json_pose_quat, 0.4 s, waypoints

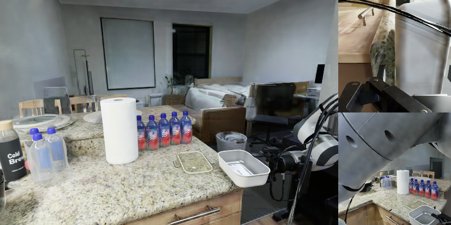R 441 -158 30, 31 95 0, 1 0 100, 88. Camera 11 424 414, 87 -44 -23, -45 -89 -2
{"arm": {"position": [0.441, -0.158, 0.030], "rotation": [0.109, 0.114, 0.699, 0.697], "gripper": 0.088}}

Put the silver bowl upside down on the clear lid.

{"arm": {"position": [0.442, -0.158, 0.029], "rotation": [0.110, 0.113, 0.698, 0.699], "gripper": 0.049}}
